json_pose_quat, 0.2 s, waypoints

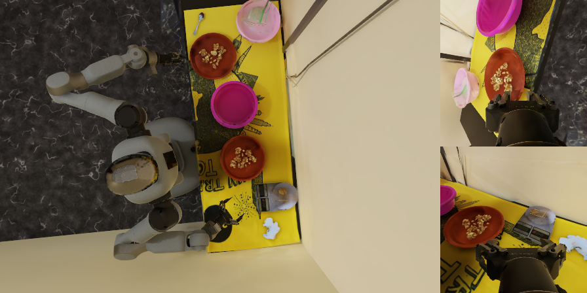R 299 -342 130, 78 22 -59, 29 -96 3, 102. L 262 468 96, 68 -9 -73, -74 -9 -67, 37. Camera 324 30 1994, -1 -3 -100, 95 -32 0
{"right": {"position": [0.299, -0.342, 0.130], "rotation": [0.053, -0.881, -0.137, -0.450], "gripper": 0.102}, "left": {"position": [0.262, 0.468, 0.096], "rotation": [0.215, -0.674, 0.641, -0.297], "gripper": 0.037}}

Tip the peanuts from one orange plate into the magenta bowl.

{"left": {"position": [0.267, 0.463, 0.081], "rotation": [0.246, -0.630, 0.685, -0.270], "gripper": 0.036}}
